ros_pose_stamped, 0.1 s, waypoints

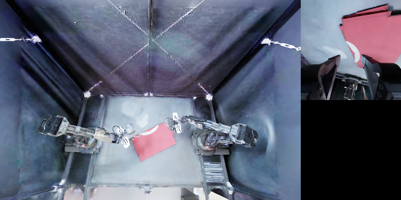R 111 -157 120, 4 56 -83, -97 -19 -18, 41. L 15 128 126, 23 -47 -85, 85 53 -6, 40. Camera -172 5 1140, 44 -2 -90, 1 -100 3
right_pose: {position: {x: 0.1114, y: -0.1565, z: 0.1201}, orientation: {x: -0.753, y: 0.590, z: 0.162, w: 0.244}}
right_gripper: {position: 0.0408}
left_pose: {position: {x: 0.0152, y: 0.1277, z: 0.1259}, orientation: {x: 0.459, y: 0.846, z: -0.156, w: 0.220}}
left_gripper: {position: 0.0404}

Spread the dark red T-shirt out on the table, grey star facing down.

right_pose: {position: {x: 0.1351, y: -0.1524, z: 0.0934}, orientation: {x: -0.765, y: 0.598, z: 0.153, w: 0.185}}
right_gripper: {position: 0.0379}
left_pose: {position: {x: 0.0228, y: 0.1139, z: 0.1014}, orientation: {x: 0.445, y: 0.864, z: -0.072, w: 0.224}}
left_gripper: {position: 0.0372}
